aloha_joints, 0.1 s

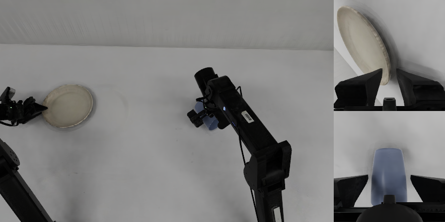R joints 22 130 120 -68 9 165, 466 -139 50, 22 -5 -97, 57 -80 17, 88. L joints 36 139 119 -62 46 12, 468 496 20, 47 -53 -71, -20 72 -67, 27. Camera 12 -10 881, 48 3 -88, 4 -100 -1
[0.636, 2.434, 2.075, -1.091, 0.808, 0.207, 0.31, 0.392, 2.262, 2.096, -1.188, 0.153, 2.886, 1.00]

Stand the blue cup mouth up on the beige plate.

[0.636, 2.432, 2.073, -1.088, 0.806, 0.204, 0.31, 0.389, 2.278, 2.066, -1.135, 0.146, 2.872, 1.00]
